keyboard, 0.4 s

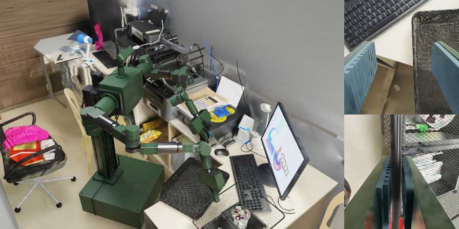R 219 1193 1000, 28 87 -41, 50 -49 -71, 8. L 214 1087 1353, 50 82 -28, -58 8 -81, 46. Camera 1341, 0 56 83, 100 0 0

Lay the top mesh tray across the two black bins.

R> f7 s1 k1 q1 x8 L> x1
